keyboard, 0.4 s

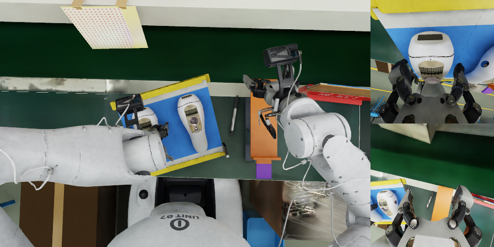R 201 695 153, -22 71 67, 97 10 21, 103. L -117 791 -2, -7 97 23, 96 1 28, 103. Camera 962, -1 100 3, 100 1 0

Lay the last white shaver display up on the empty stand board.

R> d11 f13 s12 L> a2 r45 w5
